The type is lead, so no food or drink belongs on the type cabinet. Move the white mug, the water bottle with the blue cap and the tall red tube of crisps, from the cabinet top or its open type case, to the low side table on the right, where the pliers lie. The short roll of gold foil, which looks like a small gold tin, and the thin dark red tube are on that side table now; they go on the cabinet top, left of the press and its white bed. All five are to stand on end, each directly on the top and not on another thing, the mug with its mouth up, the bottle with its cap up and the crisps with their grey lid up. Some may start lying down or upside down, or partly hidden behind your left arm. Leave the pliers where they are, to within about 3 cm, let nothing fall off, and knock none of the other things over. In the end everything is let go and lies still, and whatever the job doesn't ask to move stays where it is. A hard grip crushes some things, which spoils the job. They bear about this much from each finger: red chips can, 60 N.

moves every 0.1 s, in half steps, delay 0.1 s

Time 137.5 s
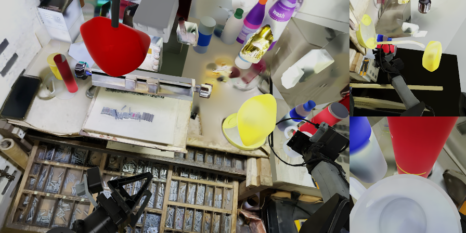C559 R651689341539569561584500446080 L506625282571509569498401515098

R487532484495500507490
R485528486495500507490
R485528486495500505490
R485528486495500505518
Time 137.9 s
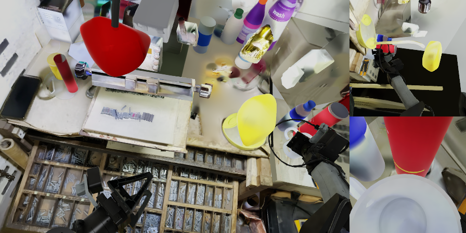C559 R652690341539569561584500446080 L506625282571509569498401515098

R485528486495500507518
R488524488495500505512
R487524486495500505500
R490518490497500505500
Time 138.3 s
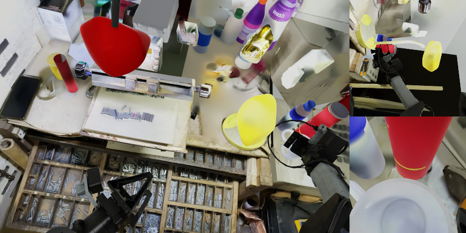C559 R651692340539570560584500446096 L506625282571509569498401515098

R495508495
R495490497
R492482491500500500500
R489468486
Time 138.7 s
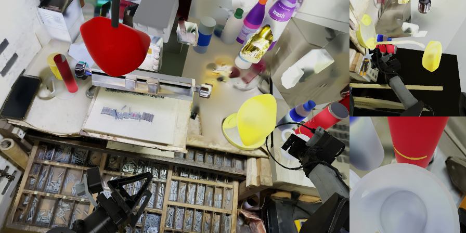C559 R650695338537572558584500446096 L506625282571509569498401515098

R489444486
R494420487509500492500
R494410489511500492500
R486406476509500492500
